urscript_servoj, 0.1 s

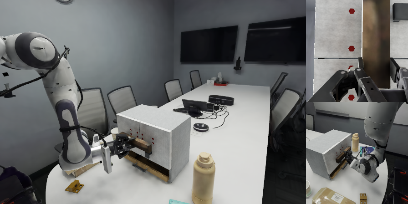R joints 8 47 -5 -131 -144 94 90, 611 -118 211, 85 -52 -2, -1 1 -100, 43. Camera 64 -586 664, 81 50 -30, 51 -86 -3
servoj([0.1377, 0.8260, -0.0834, -2.2837, -2.5195, 1.6346, 1.5708])
rq_move(129)

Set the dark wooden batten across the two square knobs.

servoj([0.1343, 0.8147, -0.0940, -2.2933, -2.5129, 1.6207, 1.5682])
rq_move(247)
